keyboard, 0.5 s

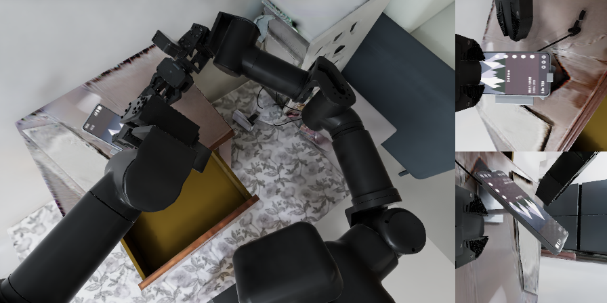R -224 629 322, -66 39 -64, -70 0 72, 0. L -237 549 242, -59 76 29, -41 3 -91, 0. Camera 1167, 0 94 33, 100 0 0

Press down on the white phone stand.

R> a6 f3 s5 L> a3 f1 w1 z40
